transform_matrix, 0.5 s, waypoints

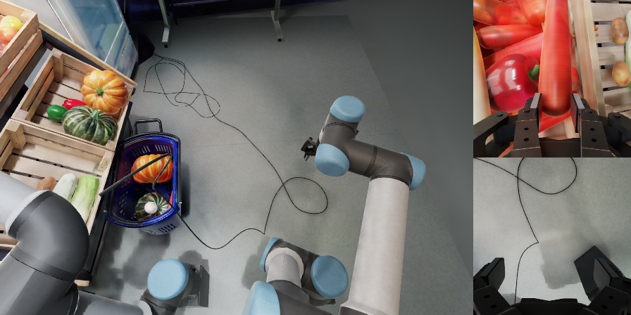R 333 -249 630, 3 -2 -100, -66 -75 -1, 85. L 172 882 897, 29 33 -90, -14 -91 -38, 28. Camera -96 24 1362, 54 1 -84, -1 -100 -2
right matrix: 0.749 -0.662 0.034 0.333 -0.661 -0.750 -0.018 -0.249 0.037 -0.009 -0.999 0.630; gripper: 0.085
left matrix: 0.946 -0.136 0.294 0.172 -0.234 -0.914 0.332 0.882 0.224 -0.383 -0.896 0.897; gripper: 0.028

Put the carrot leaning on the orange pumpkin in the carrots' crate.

right matrix: 0.749 -0.662 0.034 0.333 -0.661 -0.750 -0.018 -0.249 0.037 -0.009 -0.999 0.629
left matrix: 0.946 -0.135 0.295 0.170 -0.234 -0.913 0.334 0.894 0.224 -0.385 -0.895 0.865; gripper: 0.000
